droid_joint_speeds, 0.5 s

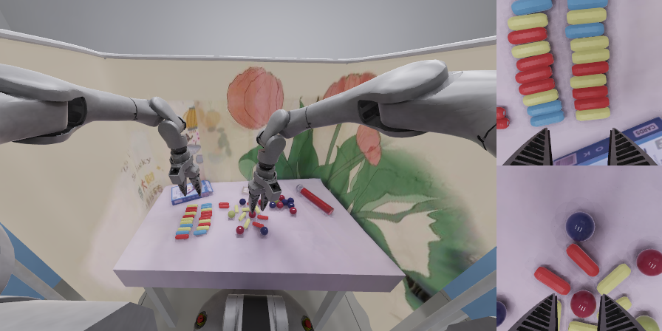R joints 38 -13 -126 -73 -24 52 32, 389 -4 75, 10 10 -99, -45 89 5, 43. L joints -38 43 125 -66 30 -61 -38, 453 306 104, 15 1 -99, -2 100 0, 60. Base. Camera -122 25 579, 88 2 -48, 3 -100 1

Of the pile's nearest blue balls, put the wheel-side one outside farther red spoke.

[-0.11, -0.18, -0.03, 0.12, 1.24, -1.05, 0.87, 0.64, 0.00, 0.00, 0.00, 0.00, 0.00, 0.00, 0.00, 0.50, 0.000, 0.000, 0.000]
